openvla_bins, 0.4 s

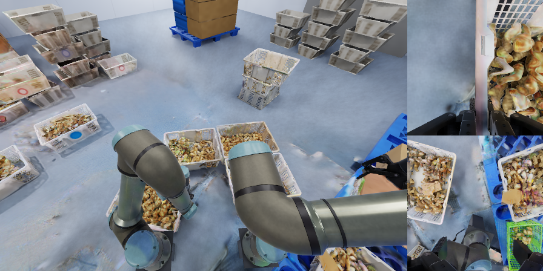R 535 176 486, -18 67 72, 37 72 -58, 88. L -130 436 1027, -5 77 63, -98 -17 13, 15. Camera 1238, -1 -63 -78

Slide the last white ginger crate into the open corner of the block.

128 128 128 128 128 128 255 134 127 129 128 126 127 1
